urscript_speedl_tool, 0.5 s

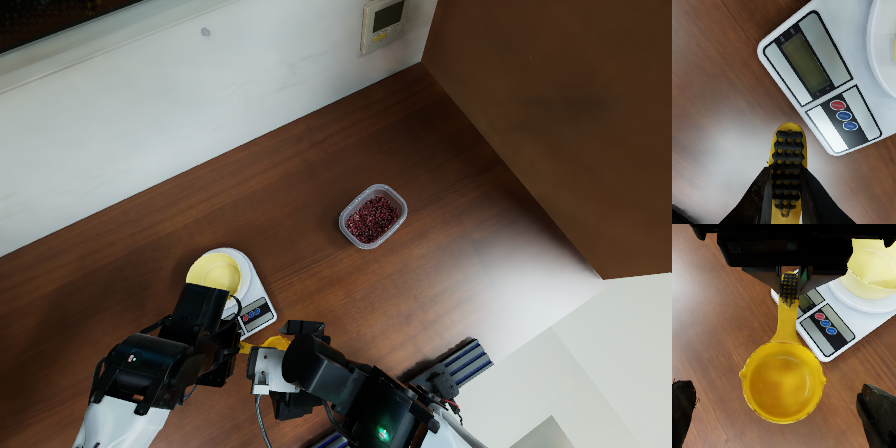R -99 561 -74, -68 73 8, 10 -1 99, 89. L -207 609 -53, 0 100 -1, 10 1 100, 18. Camera 726, 0 95 30, 100 0 0

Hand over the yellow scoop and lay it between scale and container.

speedl(in_tool([-0.001, -0.002, 0.047, -0.01, 0.00, 0.00]), a=5) # right
rq_move(21) # right
speedl(in_tool([0.000, 0.000, 0.000, 0.00, 0.00, 0.00]), a=5) # left
rq_move(240) # left
